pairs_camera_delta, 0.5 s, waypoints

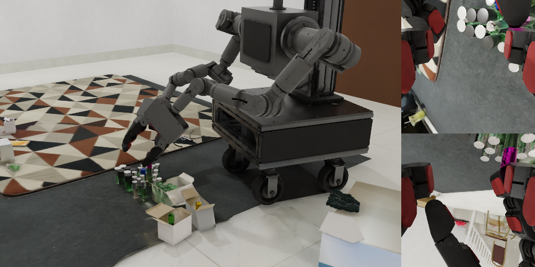R -282 81 2028, -33 78 -54, 94 30 -15, 106. L -280 79 1994, -59 59 55, 62 77 -17, 106. Camera 947, 0 -94 -34

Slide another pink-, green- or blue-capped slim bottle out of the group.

R: position x=-1 y=-20 z=-8 rotation rx=-0.6 ry=+0.4 rz=+0.2 | L: position x=+0 y=-21 z=-6 rotation rx=+1.6 ry=-0.3 rz=-0.7 grip=-1
